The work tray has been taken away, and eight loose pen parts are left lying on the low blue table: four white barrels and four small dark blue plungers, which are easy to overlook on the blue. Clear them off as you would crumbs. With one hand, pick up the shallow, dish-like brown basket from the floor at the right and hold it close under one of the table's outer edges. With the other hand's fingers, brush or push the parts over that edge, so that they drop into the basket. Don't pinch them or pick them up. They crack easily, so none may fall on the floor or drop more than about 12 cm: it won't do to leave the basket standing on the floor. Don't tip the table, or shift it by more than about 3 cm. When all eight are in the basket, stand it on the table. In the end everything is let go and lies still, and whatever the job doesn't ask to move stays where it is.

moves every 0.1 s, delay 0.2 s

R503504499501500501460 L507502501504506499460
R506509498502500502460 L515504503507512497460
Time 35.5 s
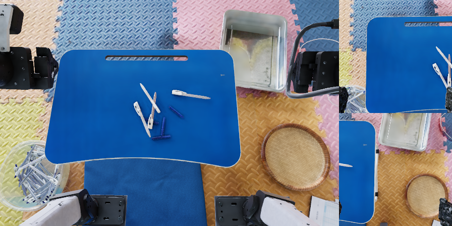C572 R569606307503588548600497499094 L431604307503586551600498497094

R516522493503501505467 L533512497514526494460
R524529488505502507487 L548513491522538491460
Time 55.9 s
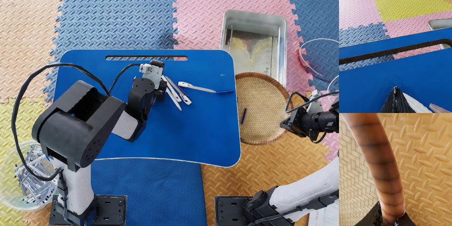C572 R592695303467593518582537456011 L488680345525542587596502471000

L522519495490507506500
L512509496490503507500
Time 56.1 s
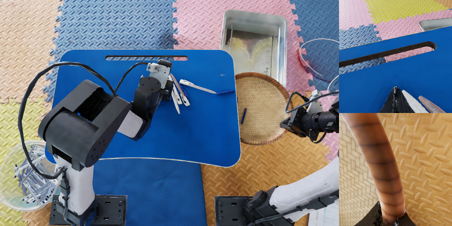C572 R592695303467593518582537456011 L494680345530542586594501466000

L504488495491501507500
L500466494492502506500
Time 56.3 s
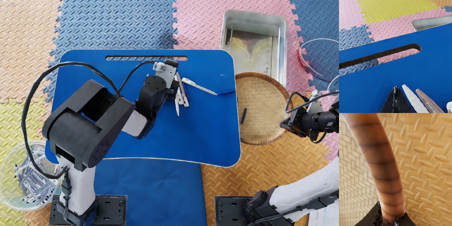C572 R592695303467593518582537456011 L498680345534542584593501462000

L496450488499509501500
L493442484506515496500
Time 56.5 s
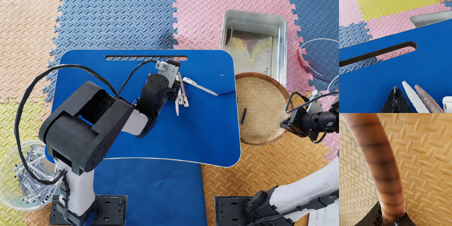C572 R592695303467593518582537456011 L499679344533547582592502461000

L480467479508515496500
L469494479508512497500
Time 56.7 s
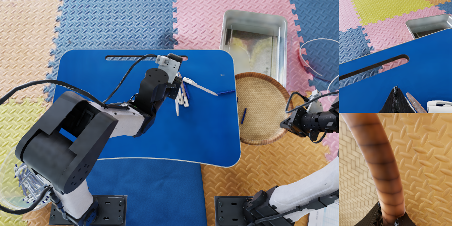C572 R592695303467593518582537456011 L500668342538544581590502457000

L473521485502505500500
L481531492498500502500
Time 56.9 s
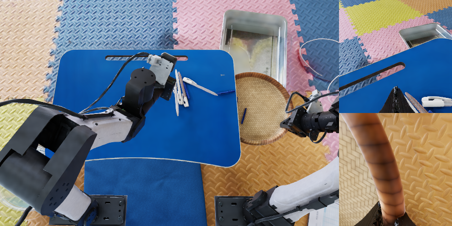C572 R592695303467593518582537456011 L496664339545540580587501451000

L492521500
L495514502
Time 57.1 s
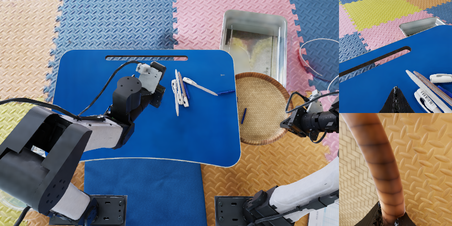C572 R592695303467593518582537456011 L490668335546541579586502449000

L496504503
L497501503
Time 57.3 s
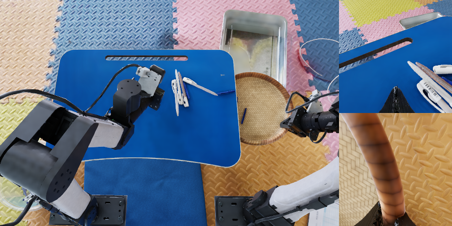C572 R592695303467593518582537456011 L490672335545543578586502449000

L497503503
L497504502
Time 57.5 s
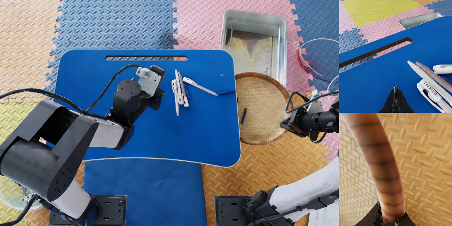C572 R592695303467593518582537456011 L490672335546542578586502449000

L497505502
L497504502
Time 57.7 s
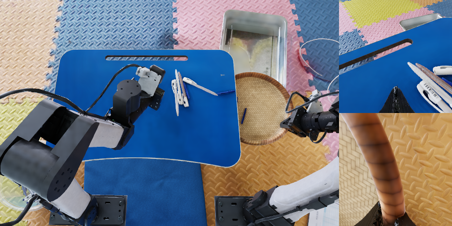C572 R592695303467593518582537456011 L490672335546542579586502449000

L497502502
L498500502
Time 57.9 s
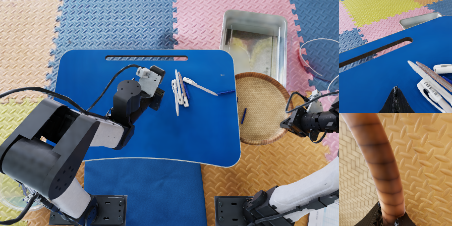C572 R592695303467593518582537456011 L490673335545543578586502449000

hold
hold
